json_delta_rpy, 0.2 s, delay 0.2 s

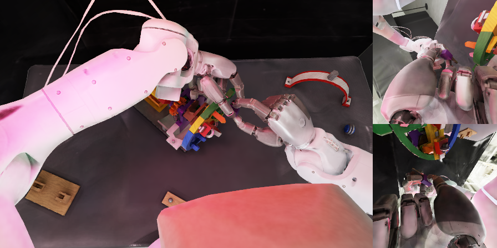R 414 -42 267, 43 86 -26, -52 0 -85, 18, tips -44 -81 197, -43 -106 196, -25 -78 97, -5 -81 91, 14 -87 81. L 417 -37 270, -60 -39 -70, 79 -39 -47, 24, tips -45 78 195, -45 112 196, -27 76 99, -5 79 94, 13 84 84. Camera 175 75 803, 37 -1 -93, -3 -100 0

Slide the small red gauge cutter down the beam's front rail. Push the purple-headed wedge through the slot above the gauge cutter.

{"right": {"position": {"x": 0.8, "y": -0.4, "z": 0.4}, "rotation": {"roll": 0.1, "pitch": 0.0, "yaw": -0.2}, "grip": 0.00}, "left": {"position": {"x": 0.2, "y": -0.2, "z": 0.0}, "rotation": {"roll": -0.1, "pitch": -0.1, "yaw": 0.1}, "grip": 0.11}}
